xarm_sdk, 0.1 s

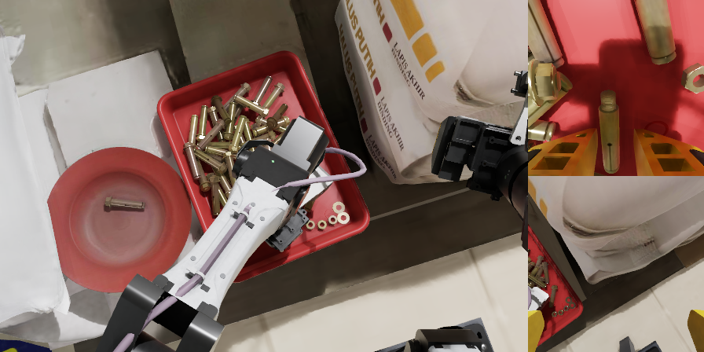R 213 -307 324, 46 -26 -85, -51 -86 -1, 94. L 265 -72 16, -2 0 -100, -89 -46 2, 23. Camera 105 -10 954, 24 -7 -97, -30 -96 0
right.set_servo_cartesian([213.5, -306.6, 324.1, -179.5, -31.9, -30.8])
right.set_gripper_position(850)
left.set_servo_cartesian([265.3, -72.1, 16.2, 178.8, 0.3, -62.5])
left.set_gripper_position(205)

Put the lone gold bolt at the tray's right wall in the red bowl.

right.set_servo_cartesian([213.2, -306.5, 324.1, -179.5, -32.0, -30.8])
left.set_servo_cartesian([272.3, -92.0, 62.4, 180.0, -1.6, -57.4])
